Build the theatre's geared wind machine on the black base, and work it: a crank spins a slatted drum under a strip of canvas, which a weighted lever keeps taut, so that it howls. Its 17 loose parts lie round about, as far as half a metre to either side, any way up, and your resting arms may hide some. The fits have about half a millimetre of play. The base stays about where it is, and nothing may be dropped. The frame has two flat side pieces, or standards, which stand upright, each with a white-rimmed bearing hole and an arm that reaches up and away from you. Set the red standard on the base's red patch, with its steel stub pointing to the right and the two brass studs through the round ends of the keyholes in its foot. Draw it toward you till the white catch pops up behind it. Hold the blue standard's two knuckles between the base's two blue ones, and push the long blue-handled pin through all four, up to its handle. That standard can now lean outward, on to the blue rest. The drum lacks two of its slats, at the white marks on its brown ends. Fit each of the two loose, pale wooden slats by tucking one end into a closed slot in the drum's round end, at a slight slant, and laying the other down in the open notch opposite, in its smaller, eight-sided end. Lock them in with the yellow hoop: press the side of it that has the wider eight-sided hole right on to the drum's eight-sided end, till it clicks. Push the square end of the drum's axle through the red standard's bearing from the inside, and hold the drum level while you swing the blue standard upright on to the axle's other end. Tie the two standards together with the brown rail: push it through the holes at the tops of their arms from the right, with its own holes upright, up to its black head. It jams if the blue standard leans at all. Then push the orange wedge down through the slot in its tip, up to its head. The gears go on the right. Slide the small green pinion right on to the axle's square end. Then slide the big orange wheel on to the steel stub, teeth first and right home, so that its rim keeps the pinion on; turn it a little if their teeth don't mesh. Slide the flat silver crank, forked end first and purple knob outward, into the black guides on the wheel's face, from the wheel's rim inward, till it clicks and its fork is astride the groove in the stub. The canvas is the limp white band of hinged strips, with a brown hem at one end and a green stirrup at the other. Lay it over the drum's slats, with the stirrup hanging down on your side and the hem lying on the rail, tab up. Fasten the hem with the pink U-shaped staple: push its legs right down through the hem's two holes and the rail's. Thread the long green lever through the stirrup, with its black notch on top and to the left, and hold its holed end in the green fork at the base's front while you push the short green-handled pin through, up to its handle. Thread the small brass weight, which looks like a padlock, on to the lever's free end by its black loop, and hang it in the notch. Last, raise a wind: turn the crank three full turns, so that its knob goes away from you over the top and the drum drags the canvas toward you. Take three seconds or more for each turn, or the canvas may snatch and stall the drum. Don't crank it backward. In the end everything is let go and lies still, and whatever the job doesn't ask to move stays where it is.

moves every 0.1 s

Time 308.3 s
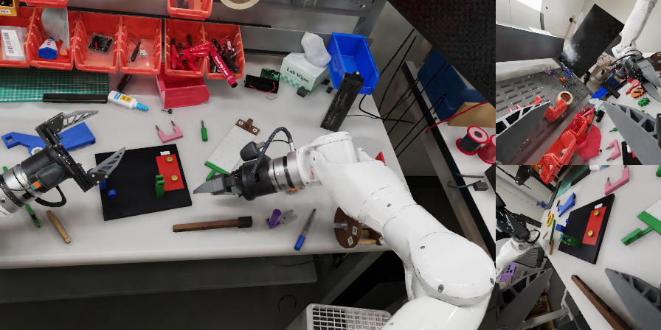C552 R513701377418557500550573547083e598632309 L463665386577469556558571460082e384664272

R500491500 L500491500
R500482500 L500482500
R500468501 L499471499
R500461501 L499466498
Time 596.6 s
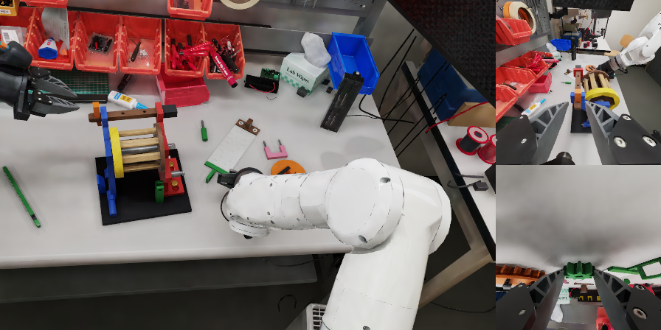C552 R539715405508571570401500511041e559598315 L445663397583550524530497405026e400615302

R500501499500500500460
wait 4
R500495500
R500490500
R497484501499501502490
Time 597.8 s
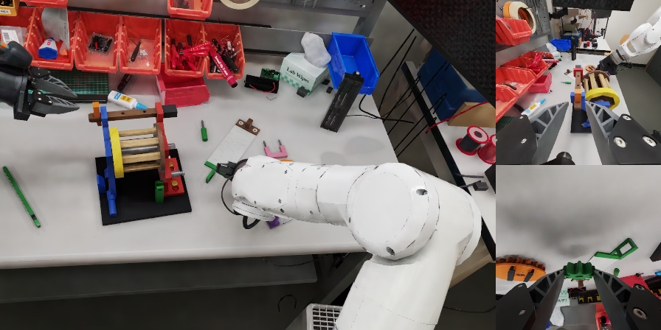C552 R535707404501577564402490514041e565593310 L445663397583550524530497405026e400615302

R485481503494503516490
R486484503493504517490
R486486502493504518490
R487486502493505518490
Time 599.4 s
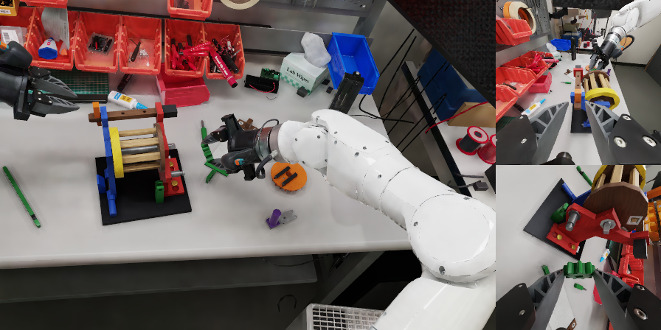C552 R511689401433567531454429554041e587607308 L445663397583550524530497405026e400615302

R488491501492504516490
R485491499492504515490
R485492498493504514490
R490494498496502509490
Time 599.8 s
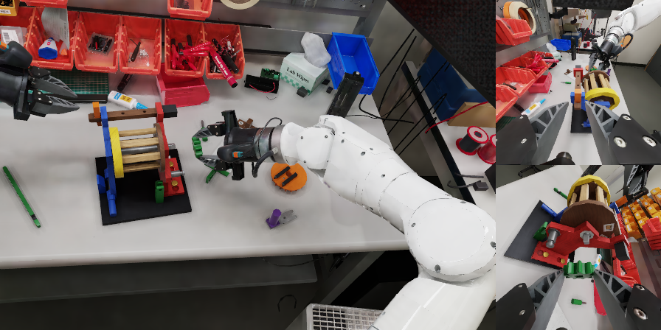C552 R505686400422555529472428563041e589612310 L445663397583550524530497405026e400615302

R492496499497501506490
R490495499498501505490
R491496499498501504490
R491496498498500504490
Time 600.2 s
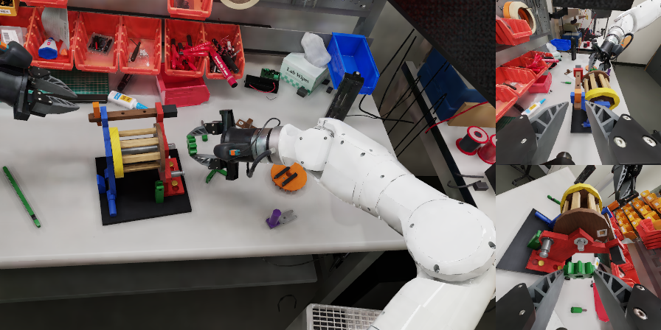C552 R502684399419551528477428566041e589613310 L445663397583550524530497405026e400615302

R492497498
R493499499
R492498499500501501490
R492497498
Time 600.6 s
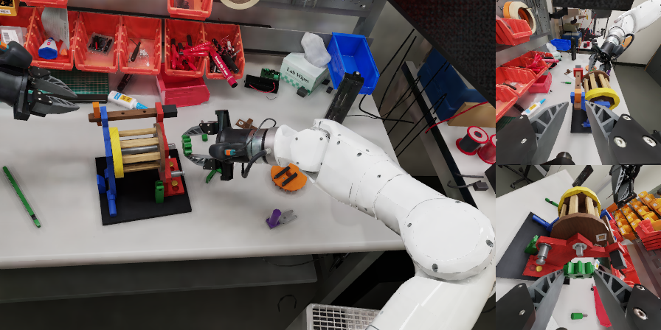C552 R499685399418550528479428566041e589613311 L445663397583550524530497405026e400615302

R495497498
R498496501
R498498501
R499498501
R499498501
R499498501
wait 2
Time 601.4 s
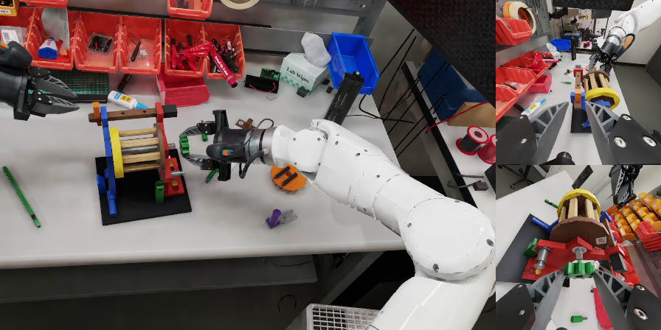C552 R498684398418550528479428566041e588613311 L445663397583550524530497405026e400615302

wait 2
R499499500
R498499500
R496499499501500500490
R495500498501500499490
R497501497
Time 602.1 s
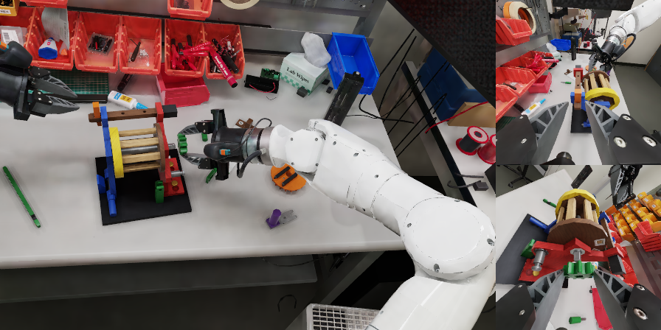C552 R497683398418550529479428566041e588613311 L445663397583550524530497405026e400615302

R499501498
hold
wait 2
R498501498
R497502498501501500490
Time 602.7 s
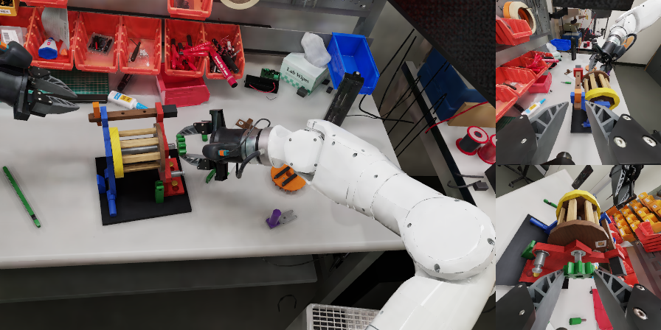C552 R496684398418550529479427565041e588612311 L445663397583550524530497405026e400615302

R498501499
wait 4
R500500500
hold
R498500499
R497500499
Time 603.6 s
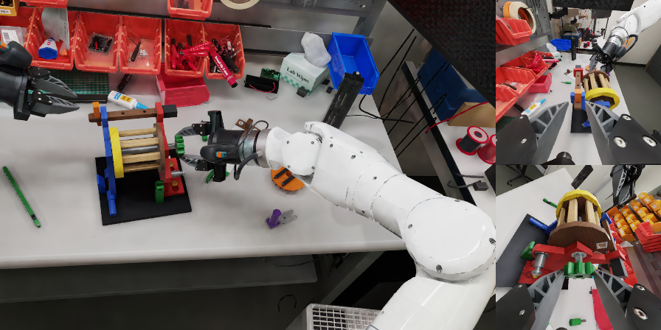C552 R496684398418550530479427565041e588612310 L445663397583550524530497405026e400615302

R497500499
R496500499
R496500498
R496499498
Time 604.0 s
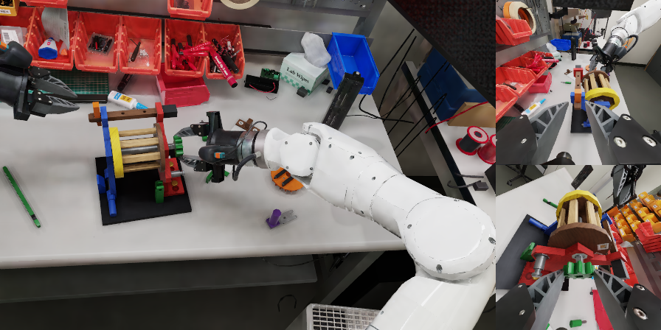C552 R495684397419550530480427565041e588612311 L445663397583550524530497405026e400615302

R495499498
R493499498
R492499497
R492499497
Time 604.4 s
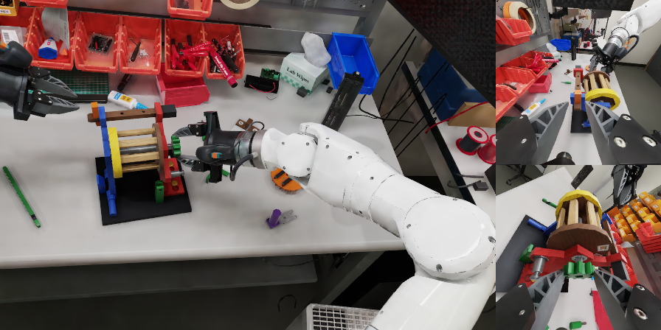C552 R494684397419550530480427565041e588612311 L445663397583550524530497405026e400615302

R493499497
R494499497
R495499497
R495499497
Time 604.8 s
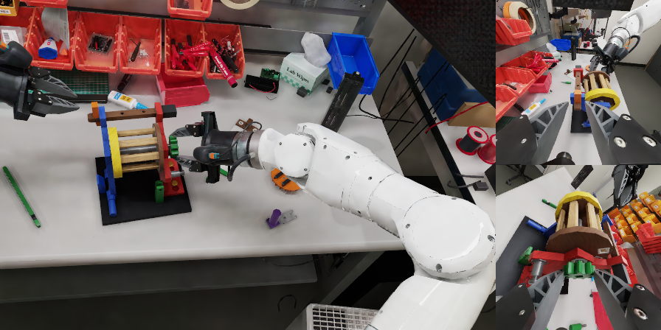C552 R493684397419550531480427565041e587611311 L445663397583550524530497405026e400615302

R495499498
R496499498
R496499498
R497500498
R497500498
R498500499
R498500499
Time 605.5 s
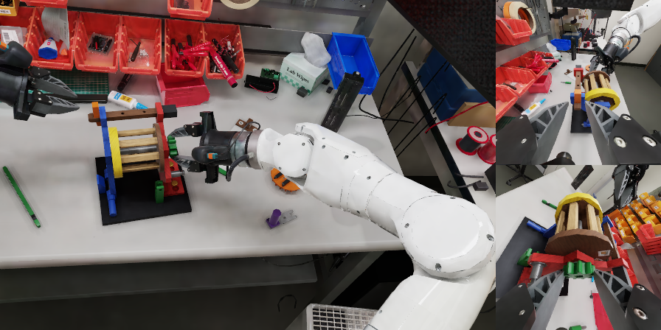C552 R492684396419550530479427565041e587611311 L445663397583550524530497405026e400615302

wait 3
R499499499
R498499499
R497500499
R496500499
R497500499
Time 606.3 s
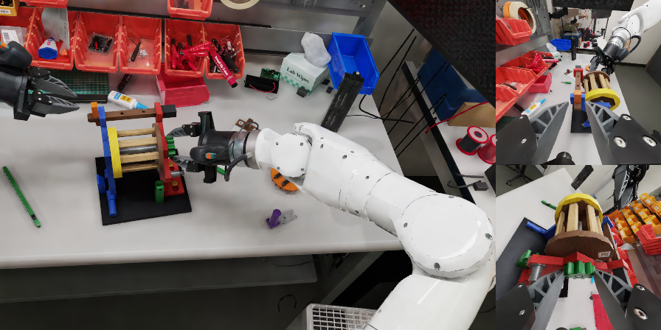C552 R491684396419550530479427565041e587611311 L445663397583550524530497405026e400615302

R499500499
hold
hold
hold
R500500500
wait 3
R500500500500500500514
R500500500500500500511
R500500500500500500509
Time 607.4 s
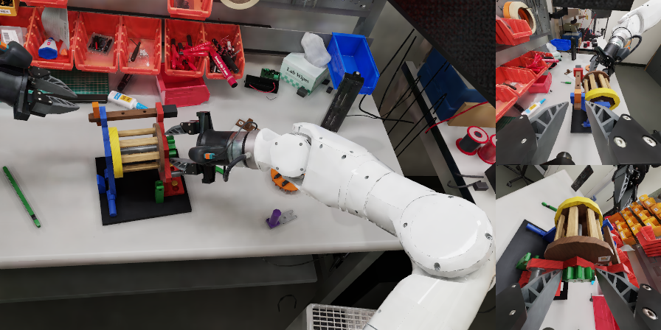C552 R490684396418549529479427565051e586611311 L445663397583550524530497405026e400615302

R503501502
R503501502
R503501502
R502501502
R502500501
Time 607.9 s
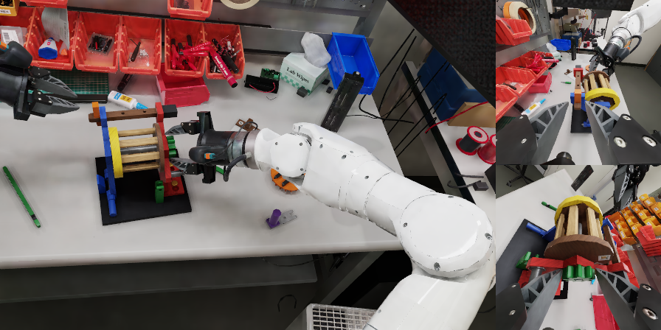C552 R490684396418549530479427565051e587611311 L445663397583550524530497405026e400615302

R501500501
hold
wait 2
R504498499
R508495497
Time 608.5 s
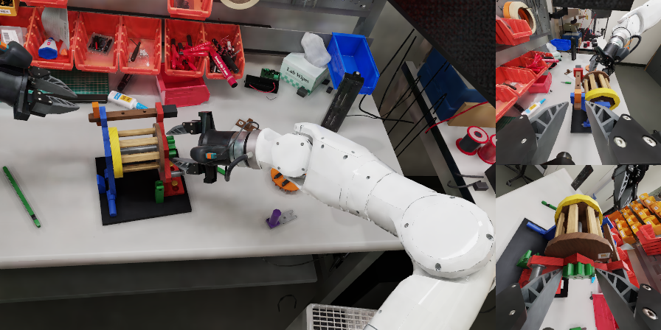C552 R492684396419550530480427565051e587611311 L445663397583550524530497405026e400615302

R514493496
R518493495500500498500
R524495497501501495500
R527496498502501492500
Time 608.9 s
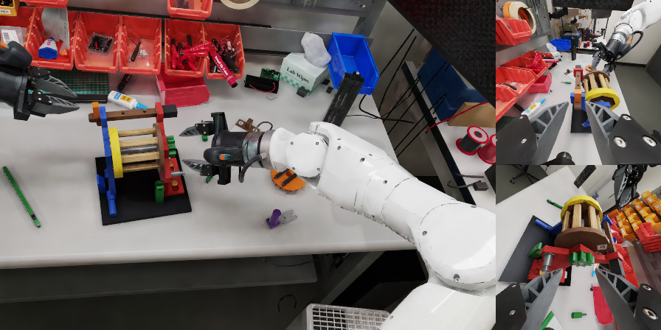C552 R500682395421554531476428565051e591609307 L445663397583550524530497405026e400615302

R529501500502502489500
R528504502502502486500
R526506503503502484500
R524507504503502482500
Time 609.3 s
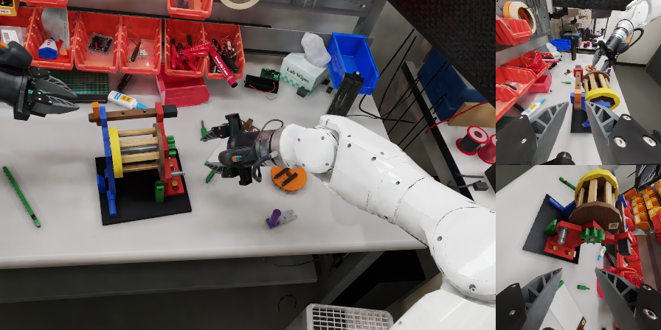C552 R512685396436568535464432564051e591603303 L445663397583550524530497405026e400615302

R522508503502502481495
R522507503503502481495
R522508503503501481495
R522509503502501481500
